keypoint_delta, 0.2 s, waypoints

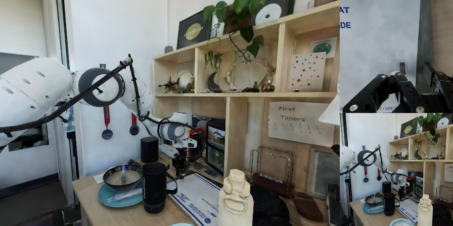R 53 439 781, 0 100 0, -54 0 84, 35. Camera 484, 0 12 99, 100 1 0

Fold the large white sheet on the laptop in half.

R501509500503500497498500504
